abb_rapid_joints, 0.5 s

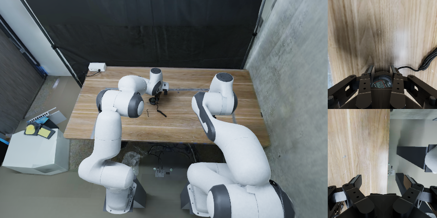R joints -1 -41 -1 -153 -1 112 44, 329 -261 302, -1 0 -100, -100 0 1, 85. L joints -12 41 -6 -99 7 140 24, 638 54 24, 0 0 -100, -100 0 0, 34. Camera -185 -25 1175, 54 2 -84, 3 -100 -1
T_ROB_R: MoveAbsJ [-1.0,-40.6,-0.7,-153.2,-0.7,112.3,44.0], vmax, fine, tool0;
T_ROB_R: g_MoveTo 84.9;
T_ROB_L: MoveAbsJ [-11.6,41.2,-6.1,-99.0,6.7,139.6,23.5], vmax, fine, tool0;
T_ROB_L: g_MoveTo 33.7;

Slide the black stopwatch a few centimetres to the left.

T_ROB_L: MoveAbsJ [-10.1,40.2,-6.1,-100.7,6.5,140.4,25.2], vmax, fine, tool0;
T_ROB_L: g_MoveTo 33.9;
